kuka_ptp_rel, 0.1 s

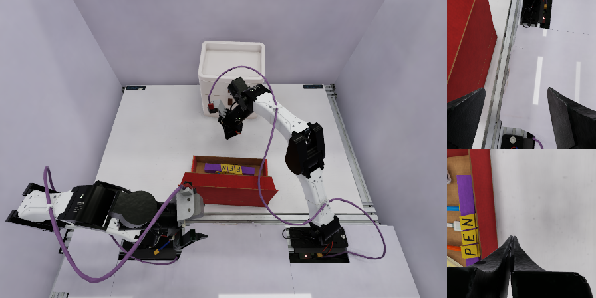R joints 32 132 125 -65 -36 -40, 378 24 114, -10 63 -77, 96 -14 -23, 0. L joints -98 42 66 -53 -13 -9, 3 86 298, 11 -88 -47, -99 -14 4, 75. Camera -117 27 853, 51 1 -86, 0 -100 -2

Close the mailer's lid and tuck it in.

R: PTP_REL {A1 -0.02, A2 0.21, A3 0.27, A4 -0.11, A5 -0.05, A6 0.08}
L: PTP_REL {A1 -3.53, A2 -0.16, A3 -1.95, A4 -3.81, A5 -3.17, A6 -0.97}
L: GRIP(76.0)
